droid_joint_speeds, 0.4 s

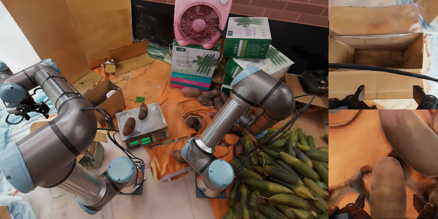R joints 46 -50 123 -163 -90 -279, 441 -465 39, 0 0 -100, 82 -58 0, 87. L joints 136 -84 96 -95 -85 37, 229 690 423, -14 -2 -99, -17 99 0, 88. Camera -195 43 1211, 54 0 -84, 4 -100 2

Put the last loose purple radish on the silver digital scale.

[0.00, 0.04, -0.01, -0.03, 0.00, 0.00, 0.00, 0.00, 0.00, 0.00, 0.00, 0.00, 0.00, 0.00]
